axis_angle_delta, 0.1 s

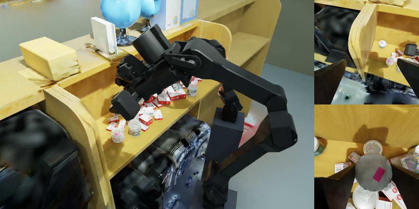R 461 -49 109, 59 -11 -80, -20 -98 -1, 52. L 297 241 345, 77 1 -64, 0 -100 -1, 86. Camera 35 667 697, 28 -75 -60, -94 -35 0

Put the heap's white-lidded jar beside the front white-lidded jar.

right position: -0.8 1.2 1.3; rotation: -0.10 -0.34 0.94 7.8; gripper: 4.7
left position: 0.0 0.0 0.0; rotation: 0.39 0.38 0.84 0.1
